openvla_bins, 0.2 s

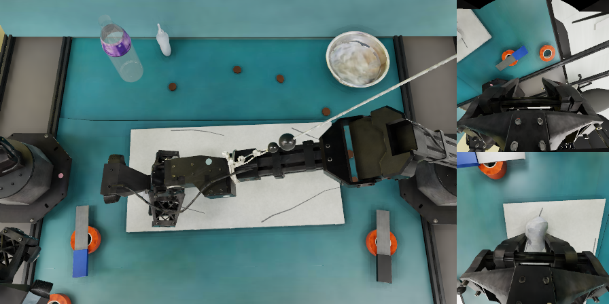R -147 94 769, -29 28 92, 0 -96 29, 36. L -364 216 615, 0 30 95, -43 86 -27, 61. Camera 792, -1 -29 -96

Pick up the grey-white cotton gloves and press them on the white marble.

127 130 132 127 127 128 0 128 128 128 128 128 128 255
